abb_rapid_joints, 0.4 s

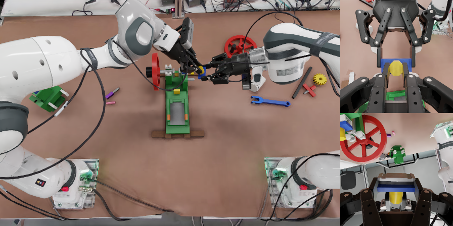R joints 11 -12 23 -143 96 129 68, 372 -90 321, 2 91 -41, -98 11 19, 57. L joints -24 11 -23 -109 -53 133 78, 379 -67 342, -22 -70 -68, -97 12 19, 22. Camera -47 30 1042, 33 2 -94, -1 -100 -3
T_ROB_R: MoveAbsJ [11.4,-12.3,22.9,-142.9,95.8,128.6,68.4], vmax, fine, tool0;
T_ROB_R: g_MoveTo 56.8;
T_ROB_L: MoveAbsJ [-24.2,11.1,-23.5,-108.7,-52.6,133.0,77.8], vmax, fine, tool0;
T_ROB_L: g_MoveTo 22.2;

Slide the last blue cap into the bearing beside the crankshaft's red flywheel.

T_ROB_R: MoveAbsJ [11.3,-12.4,23.0,-143.0,95.9,128.7,68.2], vmax, fine, tool0;
T_ROB_R: g_MoveTo 21.8;
T_ROB_L: MoveAbsJ [-24.5,11.1,-23.2,-108.3,-52.3,132.4,77.4], vmax, fine, tool0;
T_ROB_L: g_MoveTo 0.3;
